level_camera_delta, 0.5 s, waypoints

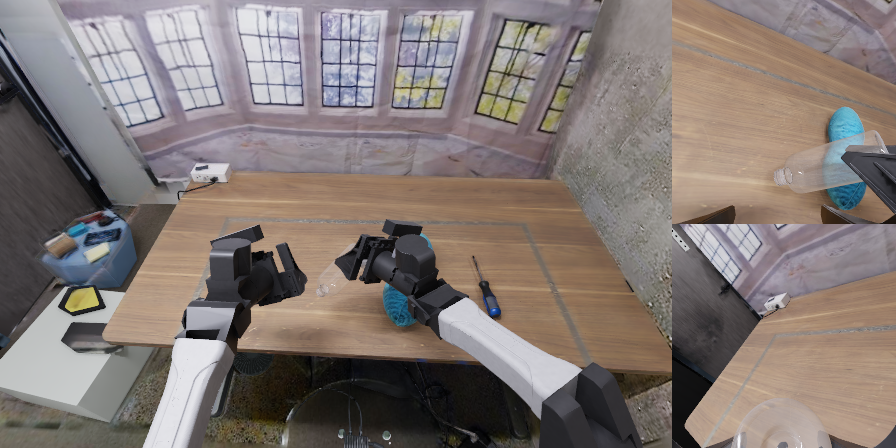R 17 613 460, -61 24 75, 73 54 42, 58. L -110 588 388, 27 54 80, 91 -42 -3, 74. Camera 842, -1 72 69, 100 2 0

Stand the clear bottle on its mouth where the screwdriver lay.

R472566487515478432482 L435507477494502549499
